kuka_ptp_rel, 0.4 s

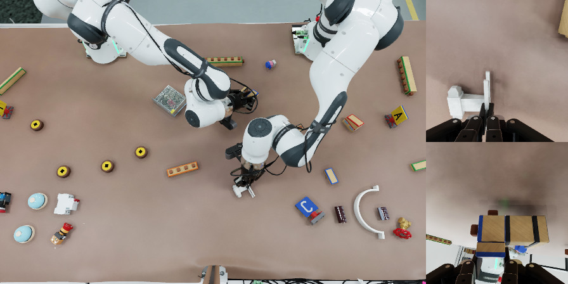R joints 36 54 23 -86 61 131 41, 281 180 66, -55 67 -49, -68 -71 -19, 31. L joints -13 51 -23 -88 46 144 90, 666 155 25, 29 0 -96, -46 88 -14, 5. Camera 861 37 1038, -35 -2 -94, -1 100 -2

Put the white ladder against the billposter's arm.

R: PTP_REL {A1 -4.06, A2 -5.46, A3 0.10, A4 -4.37, A5 -0.22, A6 -0.19, A7 -13.70}
R: GRIP(0.3)
L: PTP_REL {A1 0.00, A2 0.00, A3 0.00, A4 -0.05, A5 0.00, A6 0.23, A7 0.00}
L: GRIP(0.0)
